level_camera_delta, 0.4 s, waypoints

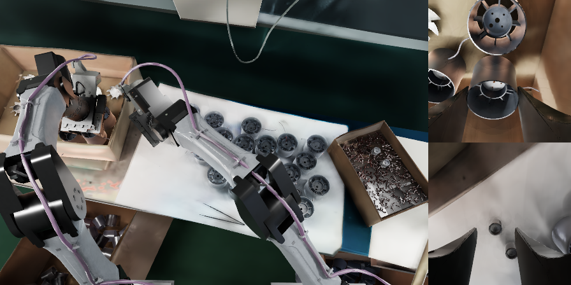R -157 763 374, -41 81 42, 72 0 70, 44. L -332 743 366, 2 96 28, 100 0 -9, 53. Camera 814, 0 91 41, 100 0 0

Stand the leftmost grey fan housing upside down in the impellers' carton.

R504531495498500498499 L501526497498500499483
